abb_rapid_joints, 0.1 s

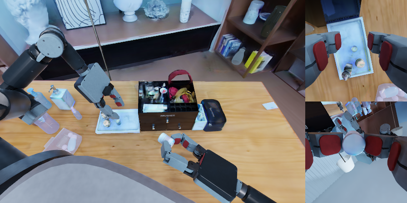R joints -104 92 -126 108 73 -48 -50, 295 103 265, 16 99 0, -84 14 52, 5. L joints -114 -51 108 -115 -64 104 36, 378 395 156, 9 -33 -94, -97 -24 -1, 67. Torso joints 118. Base. Head 27 52. Camera 73 36 790, 55 28 -79, 45 -90 -1
T_ROB_R: MoveAbsJ [-104.4,92.5,-125.5,108.1,72.7,-48.0,-49.8], vmax, fine, tool0;
T_ROB_R: g_MoveTo 4.7;
T_ROB_L: MoveAbsJ [-113.9,-50.9,107.6,-114.7,-64.2,103.7,36.0], vmax, fine, tool0;
T_ROB_L: g_MoveTo 67.3;
Set_torso [117.9];
Set_base [0.0,0.0,0.0];
Set_head [26.7,51.6];

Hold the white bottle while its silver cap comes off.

T_ROB_R: g_MoveTo 0.0;
T_ROB_L: MoveAbsJ [-113.9,-50.8,107.5,-114.1,-64.9,103.6,36.1], vmax, fine, tool0;
T_ROB_L: g_MoveTo 66.8;
Set_head [26.6,51.6];
